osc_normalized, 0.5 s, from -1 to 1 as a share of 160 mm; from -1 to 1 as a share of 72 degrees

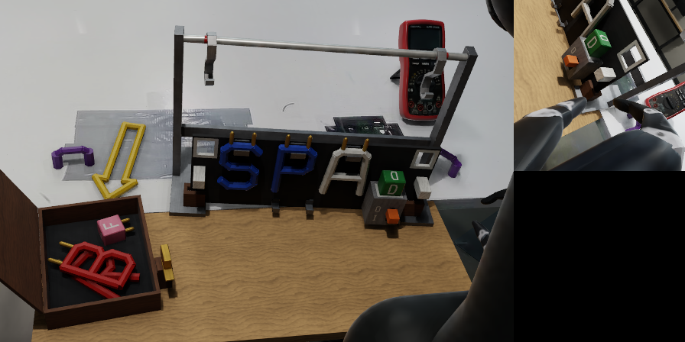R 393 -241 116, 76 55 -36, 61 -40 68, 26, tips -6 88 168, -6 138 177, -16 96 119, -34 97 119, -51 98 109. L 401 437 142, 30 -87 39, 95 30 -6, 46, tips -14 86 171, -15 154 177, 1 103 122, 22 107 121, 38 110 118. Camera -115 202 719, 70 -17 -70, -14 -98 10

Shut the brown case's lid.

[0.000, 0.000, 0.000, 0.000, 0.000, 0.000, 0.39, 0.000, 0.000, 0.000, 0.000, 0.000, 0.000, 0.000, 0.000, 0.000, 0.000, 0.000, 0.000, 0.000, 0.000, 0.000, 0.013, -0.105, 0.049, -0.001, -0.002, 0.002, 0.10, 0.000, 0.000, 0.000, 0.000, 0.000, 0.000, 0.000, 0.000, 0.000, 0.000, 0.000, 0.000, 0.000, 0.000, 0.000]
